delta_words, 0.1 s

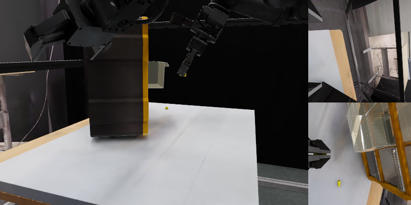R 101 59 906, -47 88 1, 8 3 100, 4. L -170 9 460, -66 57 49, 59 -1 80, 107. Camera 224, 0 19 98, 100 0 0

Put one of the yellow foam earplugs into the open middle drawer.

R left 21 up 55 near 15 tipaway 1 ccw 4 tipleft 3 close 4
